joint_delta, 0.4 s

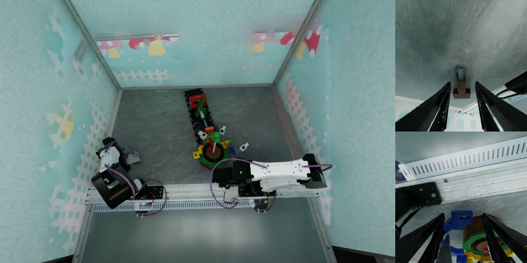R joints 86 64 48 -72 2 -86, 18 -141 98, 4 3 -100, 15 99 3, 65. L joints 34 72 36 -54 -10 92, 125 425 25, -10 14 -98, -85 -52 1, 42. Camera -148 6 953, 48 0 -88, -2 -100 -1

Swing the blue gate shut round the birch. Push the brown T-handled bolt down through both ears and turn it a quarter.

R497501481516501502499 L508508487528500507499
